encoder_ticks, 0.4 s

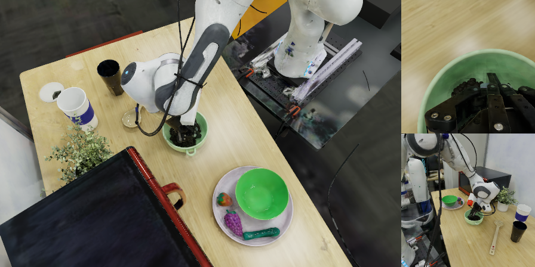R joints 1 29 -12 -114 30 115 21, 498 -10 24, -32 42 -85, 80 60 0, 0. Camera 795 338 940, -30 -34 -89, -74 68 -1
2063,2381,1907,749,2391,3361,2287,0

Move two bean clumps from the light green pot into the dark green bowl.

2064,2381,1906,748,2388,3368,2286,35
